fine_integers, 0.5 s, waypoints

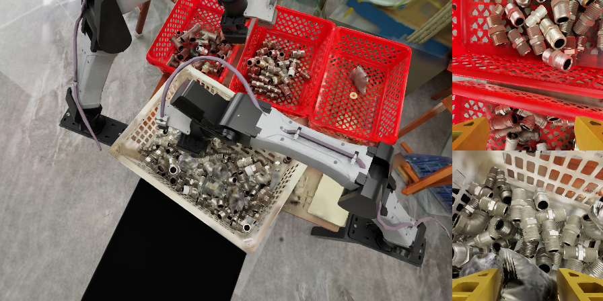R 40 148 144, -7 54 -84, 99 14 0, 38. L 380 118 160, 19 -24 -95, -98 -16 -15, 58. Camera -127 -21 769, 26 9 -96, 36 -93 1
3998,14792,14440,-17446,-20037,-5253,3829,37956,11762,15995,23027,-19944,4683,5783

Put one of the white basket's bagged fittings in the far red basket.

7422,10542,15259,-18888,-19382,-4903,0,37947,11750,15968,23025,-19948,4674,5870
